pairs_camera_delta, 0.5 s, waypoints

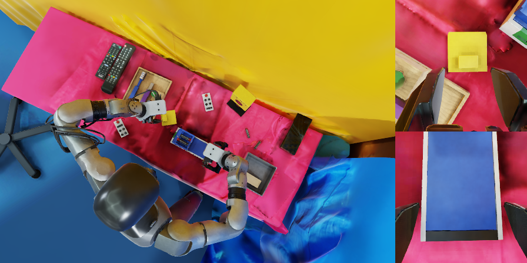R 49 86 1107, -53 -17 83, 49 -86 13, 81. L -146 -63 1084, 49 8 87, 11 98 -16, 44. Camera 1131, 0 -14 -99

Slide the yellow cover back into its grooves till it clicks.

R: position x=-2 y=+1 z=+5 rotation rx=-0.3 ry=-0.1 rz=-0.2 grip=+1 | L: position x=+0 y=+0 z=+0 grip=+1
